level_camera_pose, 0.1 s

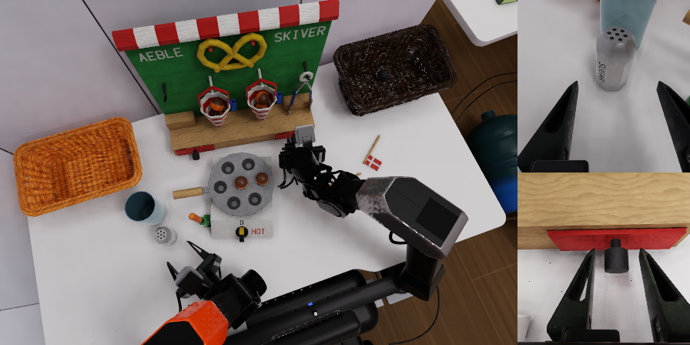R 101 817 318, -15 50 86, 99 1 16, 34. L -182 785 18, -71 25 65, 67 -4 74, 63. Camera 845, 0 96 27, 100 0 0
R525704330485550586599501516034 L454696255429525565567496574063

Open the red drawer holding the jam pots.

R525705330485550586599501516033
